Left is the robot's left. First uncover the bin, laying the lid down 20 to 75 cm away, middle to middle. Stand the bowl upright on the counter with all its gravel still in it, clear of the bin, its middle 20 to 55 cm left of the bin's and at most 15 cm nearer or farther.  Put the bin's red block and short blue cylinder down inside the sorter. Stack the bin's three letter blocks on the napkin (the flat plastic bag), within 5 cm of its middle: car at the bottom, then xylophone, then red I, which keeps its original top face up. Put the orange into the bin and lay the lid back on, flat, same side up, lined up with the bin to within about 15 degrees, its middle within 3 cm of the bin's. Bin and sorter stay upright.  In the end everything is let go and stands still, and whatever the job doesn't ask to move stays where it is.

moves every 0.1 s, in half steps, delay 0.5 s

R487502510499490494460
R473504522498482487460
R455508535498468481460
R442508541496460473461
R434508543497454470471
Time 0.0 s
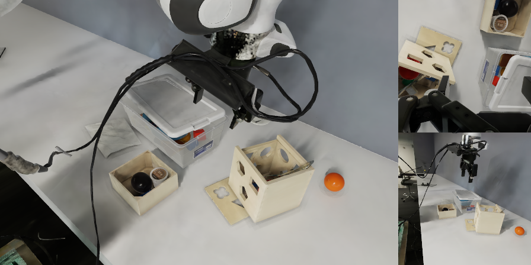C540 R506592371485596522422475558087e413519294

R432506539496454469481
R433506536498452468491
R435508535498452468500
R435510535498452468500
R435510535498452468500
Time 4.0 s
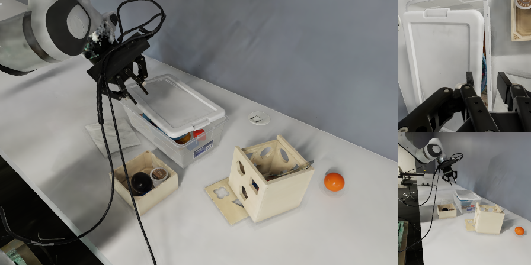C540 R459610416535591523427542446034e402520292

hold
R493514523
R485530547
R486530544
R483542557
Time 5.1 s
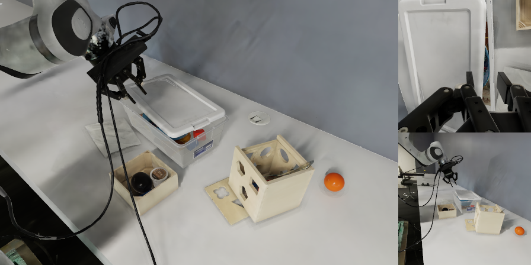C540 R456615424535591523427542446034e405519300

R514550533
R517546525
R514534515
R510528513
R509522509
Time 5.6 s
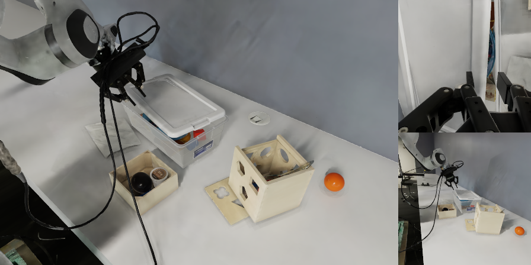C540 R454625434536591523427542446034e410520312

R508518507
R507516506
R509516505
R508514503
R508512503
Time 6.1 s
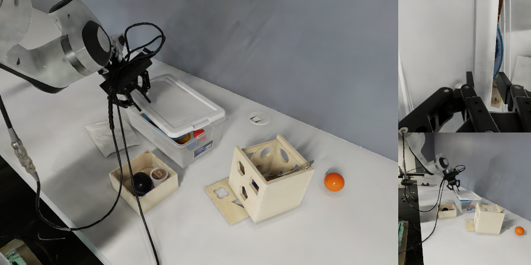C540 R456632437535591522427542446034e414522318

R506510504
R505508502
R505508502
R505506502
R504504500
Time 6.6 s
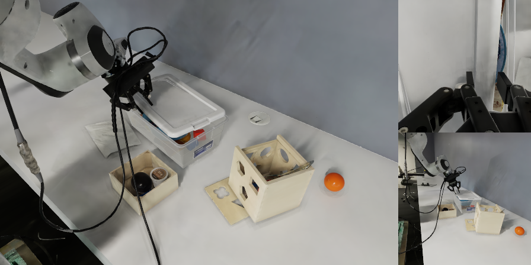C540 R457635438535591522427542446034e415523321

R504502500
R504502500
R504500500
R504500498
R504500498
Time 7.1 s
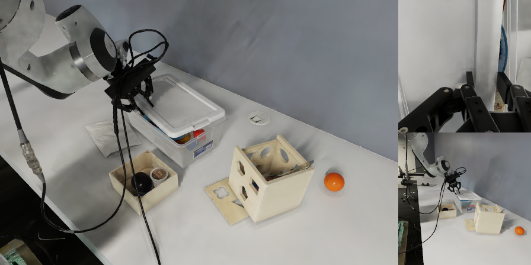C540 R457636438535591522427542446034e416523322

hold
hold
hold
hold
hold
hold
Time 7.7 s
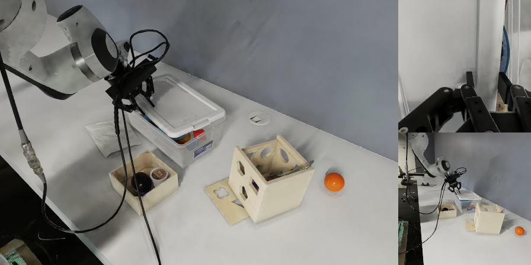C540 R458636438536591522427542446034e416523322

hold
hold
hold
R501500497500500500465
R499500498500500500465
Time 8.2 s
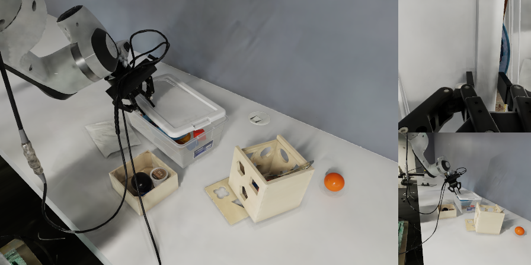C540 R458636439536591522427542446034e416523322

R499500498500500500469
R499500498500500500471
R499500498500500500472
R499500498500500500472
hold
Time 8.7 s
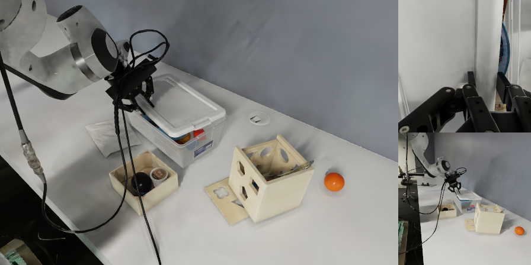C540 R458636439536591522427542446028e416523322

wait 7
R499470498
R499440498
R499408498
R498384496
R473396480497496499490
R446420466497494499490
R428446455496492502490
R415472443496492502490
R414484435496492500490
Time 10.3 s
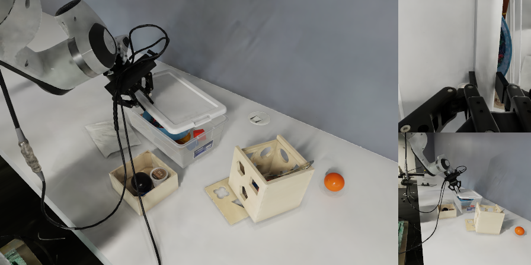C540 R458629439536590524427543447028e414522318

R412490431496492500490
R433490443497494499490
R433492443
R430494442500498500490
R421498440500498500490
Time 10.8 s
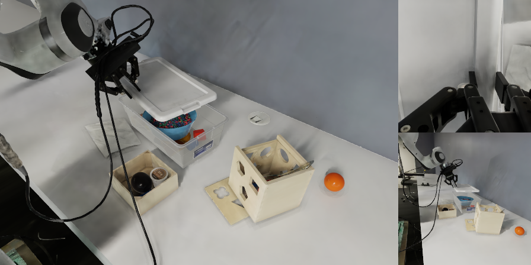C540 R447619435535590526429543445028e408520309

R437496450
R434496450500498500490
R431498449500498500490
R422500444503496501490
R436498453
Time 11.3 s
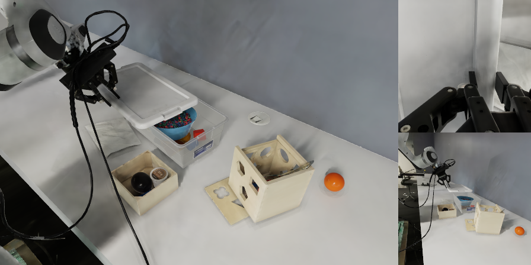C540 R434621426534590527432543441028e403519299

R435498451
R432500450502498499490
R422506448502496499490
R437502457
R436504455
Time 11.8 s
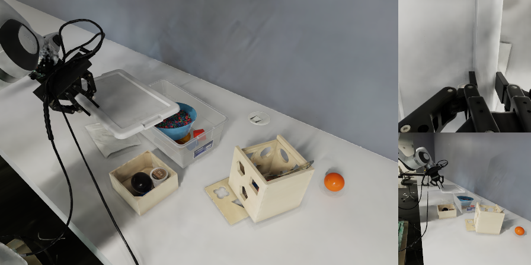C540 R420623418533590528434543439028e399520291

R436506453502498499490
R428510450
R440506458502498499490
R440510458504498498490
R437514457504498498490
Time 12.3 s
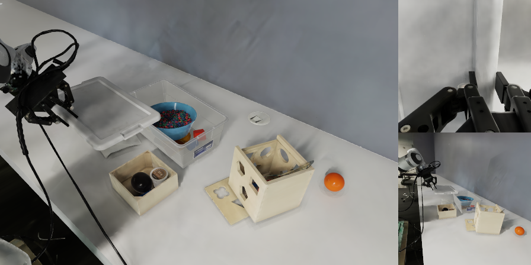C540 R408626411532590530436544437028e397521283

R428520452503498501490
R440512462
R441518464504496500490
R439524465
R431534462504496500490
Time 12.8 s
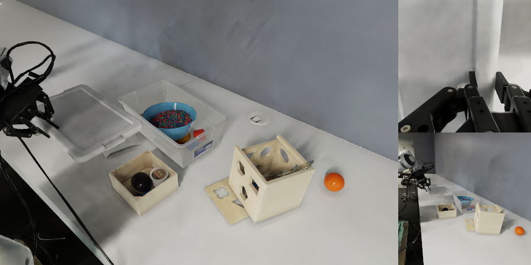C540 R395631402532590531438545435028e395523278

R443526469
R447536472503496501490
R449548476
R444562476503496501490
R455552484
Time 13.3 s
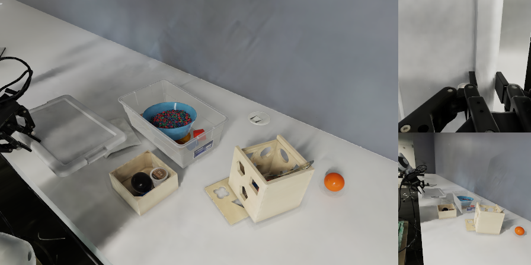C540 R385636396532589533440545434028e395523275

R471554494
R485550505
R489550510501498502490
R490548511
R489536510
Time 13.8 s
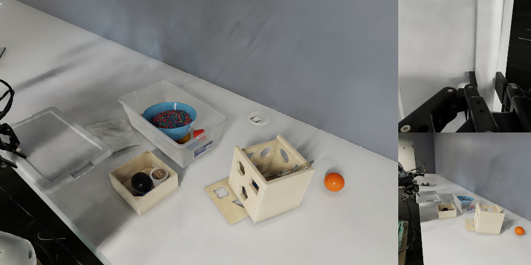C540 R375647389531588535442547433028e392524277

R490530511
R490522511
R490520511
R491518513e497496539
R491516513e497496541
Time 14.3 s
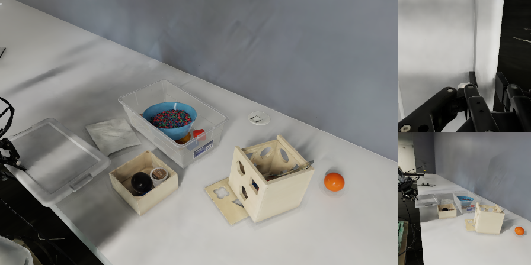C540 R374655388530589535443547432028e389523283

R489516514
R487512515
R485506516
R486500518
R486494518
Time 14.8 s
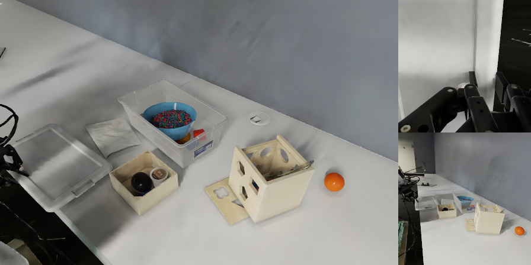C540 R375659388530588536443547432028e388522288

R487492519
R487492519
R487492519
R490494516
R494496510
